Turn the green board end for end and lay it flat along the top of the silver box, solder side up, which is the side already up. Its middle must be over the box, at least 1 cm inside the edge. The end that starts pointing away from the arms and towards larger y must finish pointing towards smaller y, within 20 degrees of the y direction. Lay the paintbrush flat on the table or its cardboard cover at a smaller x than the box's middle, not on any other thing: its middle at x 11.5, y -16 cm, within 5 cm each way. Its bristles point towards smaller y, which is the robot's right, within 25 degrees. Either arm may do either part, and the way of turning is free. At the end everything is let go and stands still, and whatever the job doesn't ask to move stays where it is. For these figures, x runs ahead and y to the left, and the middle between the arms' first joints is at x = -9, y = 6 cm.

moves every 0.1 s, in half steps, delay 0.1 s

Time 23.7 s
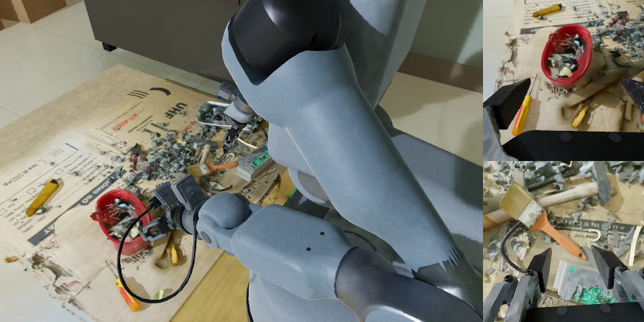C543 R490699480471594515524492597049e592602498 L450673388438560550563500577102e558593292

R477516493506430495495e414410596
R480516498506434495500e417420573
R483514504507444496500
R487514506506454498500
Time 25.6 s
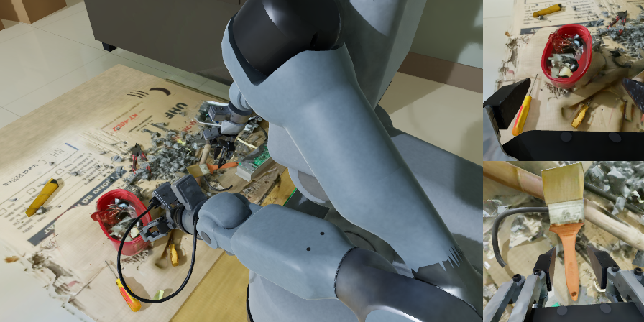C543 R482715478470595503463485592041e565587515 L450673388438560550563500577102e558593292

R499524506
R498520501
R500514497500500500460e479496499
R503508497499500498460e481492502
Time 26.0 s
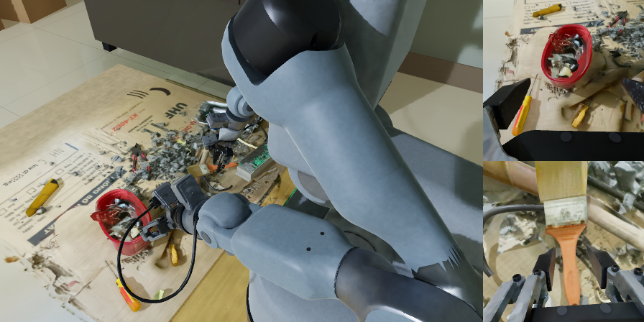C543 R482721478471596504463485592029e560589513 L450673388438560550563500577102e558593292

R500500500502498499471
R497500500500500500482
R501500494500500500482
R499500496500500500482
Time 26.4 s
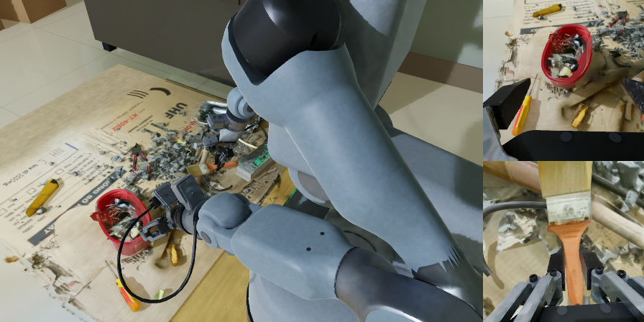C543 R481721479471596505463484591018e559588514 L450673388438560550563500577102e558593292

R501484494
R500466497
R497448503
R494438505e499454524
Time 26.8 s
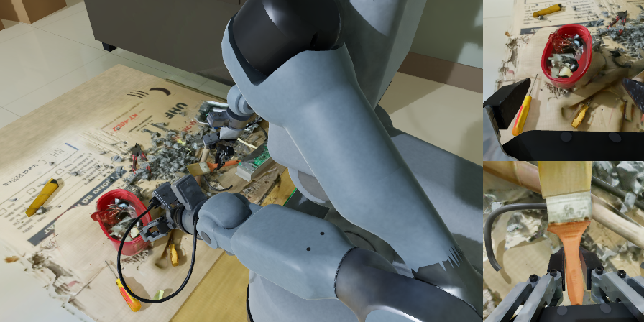C543 R482715478472596504462485591018e559585515 L450673388438560550563500577102e558593292

R496460501e493466516
R495484504
R503500503
hold
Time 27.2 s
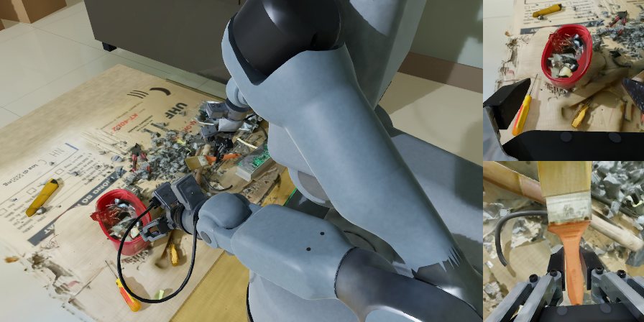C543 R482710478471596504462485591018e559581517 L450673388438560550563500577102e558593292

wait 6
R506490495500506500490
R511480488499512498490
R526476471497530497490
R535474464496546495490e506514495
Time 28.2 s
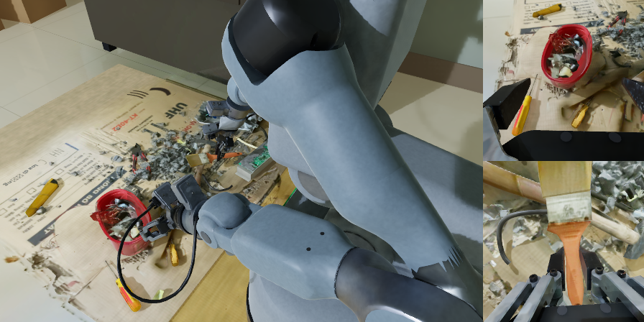C543 R483708478472596507471484594018e561582517 L450673388438560550563500577102e558593292

R546486452493556495490e503522487
R544492456495562497490
R547500454492564496490
R548500458492564496490
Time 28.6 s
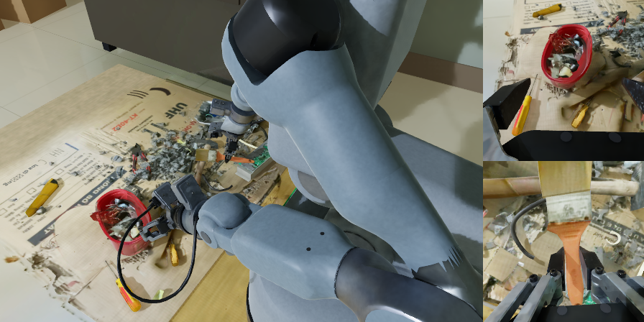C543 R493705472480597515514487598018e564587515 L450673388438560550563500577102e558593292

R545500466492566496490
R544500469490566498490
R544500475492566499490
R546502478492566499490e542532476
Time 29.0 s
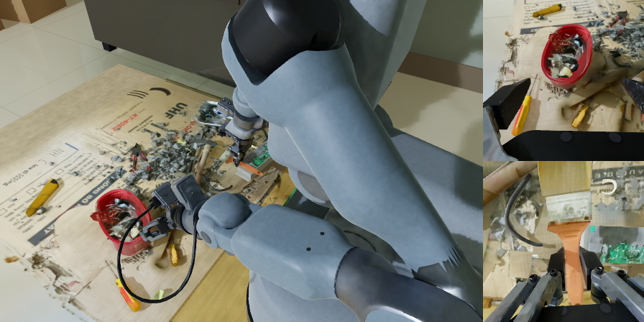C543 R504705467492598518564491576018e570595509 L450673388438560550563500577102e558593292

R544502482491566502490e546526478
R545502486491568502490
R546500493493568501490
R545500495491566502490
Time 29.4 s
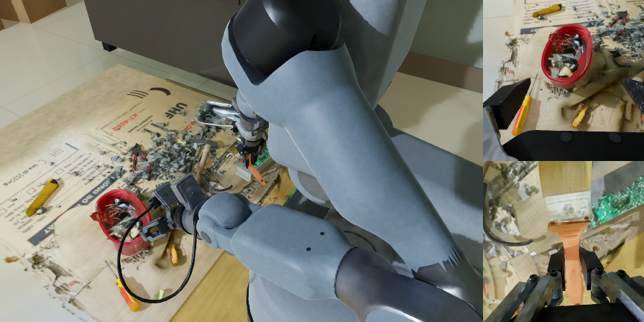C543 R513705464499599515593496535018e578599506 L450673388438560550563500577102e558593292

R544500497493566504490
R544500500494568505490
R540502498494566505490
R538506502495566504490e577516458
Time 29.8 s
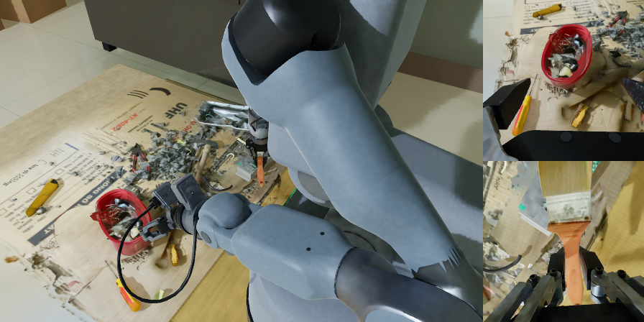C543 R522705464502599510599499486018e591601500 L450673388438560550563500577102e558593292

R534524503497566505490e607552397
R536542499495566507490
R539562494494550502490
R528572503497532500490e540540397
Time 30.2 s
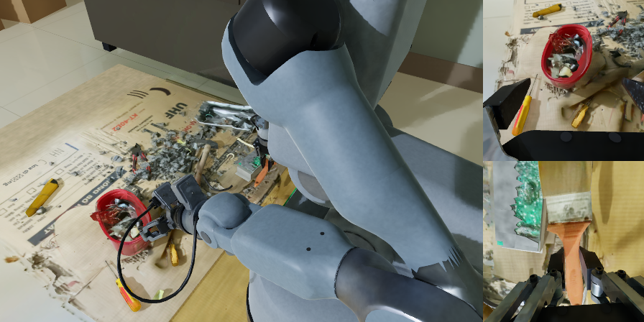C543 R527712465501600507585503447018e606609483 L450673388438560550563500577102e558593292

R514560501499514498490e518536415
R512546496
R504528499
R502518499e507514455
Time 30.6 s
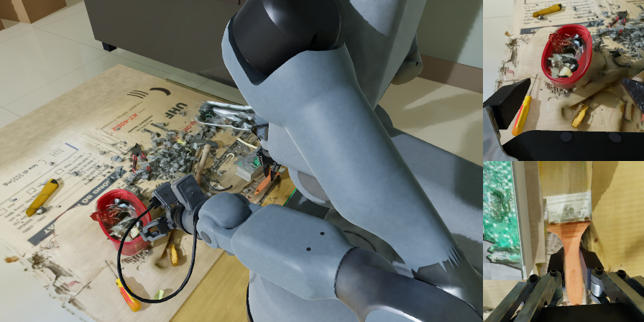C543 R529722466502600507581502442018e609614470 L450673388438560550563500577102e558593292

R500508497e508512460
R505504493
hold
hold
